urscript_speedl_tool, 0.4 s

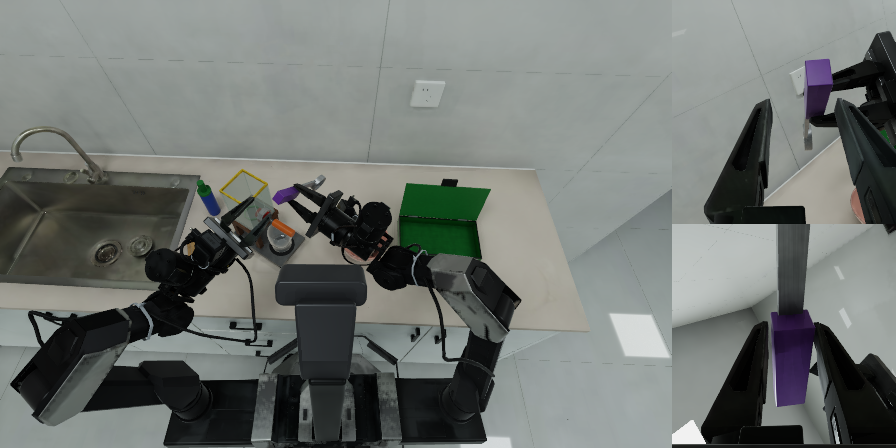R -78 574 423, -80 -17 57, -48 76 -45, 24. L -146 549 366, 68 -33 65, 73 34 -59, 39. Camera 981, 1 85 52, 100 -1 0

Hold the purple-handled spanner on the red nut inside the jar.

speedl(in_tool([-0.022, 0.004, 0.019, 0.03, -0.09, 0.21]), a=5) # right
rq_move(255) # right
speedl(in_tool([0.000, 0.000, 0.000, 0.00, 0.00, 0.00]), a=5) # left
rq_move(158) # left
